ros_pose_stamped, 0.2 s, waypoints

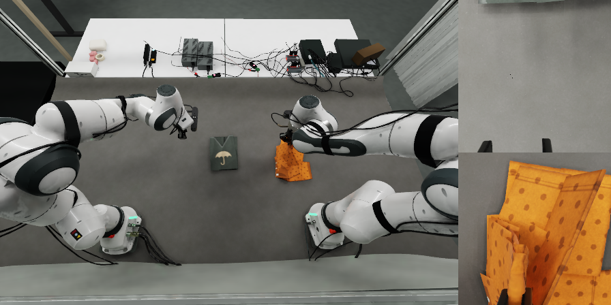R 371 -358 165, 0 -12 -99, -13 -98 11, 12. L 442 217 149, 0 1 -100, -100 0 0, 39. Camera -63 -5 1060, 39 -2 -92, -2 -100 2
right_pose: {position: {x: 0.3714, y: -0.3577, z: 0.1648}, orientation: {x: 0.996, y: -0.067, z: 0.006, w: 0.058}}
right_gripper: {position: 0.0118}
left_pose: {position: {x: 0.4417, y: 0.2168, z: 0.1487}, orientation: {x: -0.707, y: 0.707, z: 0.002, w: 0.002}}
left_gripper: {position: 0.0394}

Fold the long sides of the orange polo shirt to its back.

right_pose: {position: {x: 0.3705, y: -0.2974, z: 0.1634}, orientation: {x: 0.994, y: -0.054, z: 0.005, w: 0.093}}
right_gripper: {position: 0.0000}
left_pose: {position: {x: 0.4416, y: 0.2167, z: 0.1487}, orientation: {x: -0.707, y: 0.707, z: 0.002, w: 0.002}}
left_gripper: {position: 0.0396}
